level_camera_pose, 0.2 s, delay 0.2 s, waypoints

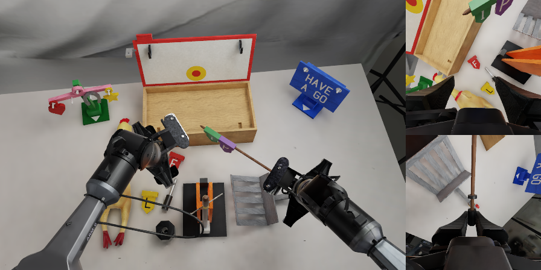R 237 735 201, 17 94 30, 55 -34 76, 14. L -100 721 285, 14 94 30, 50 19 -84, 83. Camera 899, 0 90 43, 100 0 0
R559684300517594530555466576014 L475680321514594530550519416083

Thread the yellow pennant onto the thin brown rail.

R559684300517594529554466577000 L465690311506598517525515404083
